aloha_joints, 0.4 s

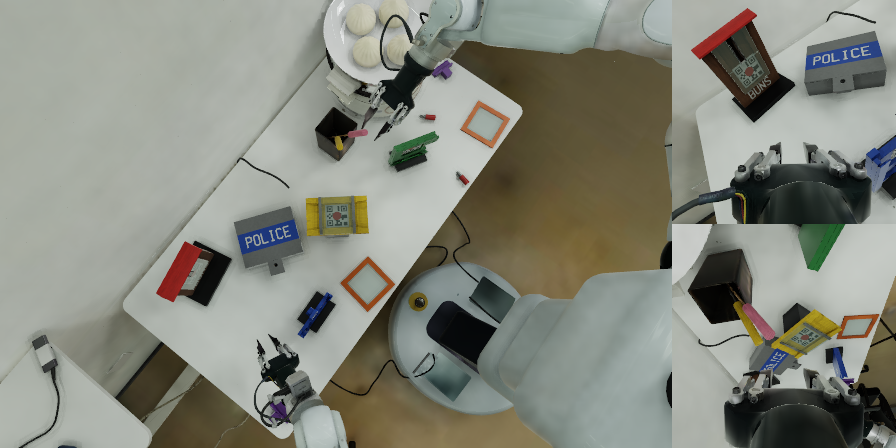R joints 45 46 -105 64 -103 0 61, 591 -183 279, 9 69 -72, -97 21 8, 42. L joints -10 -9 82 -107 -63 12 -15, 510 362 128, 72 -13 -68, -46 -82 -33, 29. Camera 434 161 1176, 10 -13 -99, -80 -60 0
[-0.182, -0.165, 1.423, -1.863, -1.096, 0.205, -0.263, 0.32, 0.782, 0.810, -1.827, 1.124, -1.792, -0.008, 1.059, 0.47]

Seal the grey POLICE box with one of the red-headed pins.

[-0.051, -0.080, 1.499, -1.977, -1.207, -0.076, -0.536, 0.33, 0.592, 0.774, -1.745, 0.975, -1.573, -0.083, 1.239, 0.47]
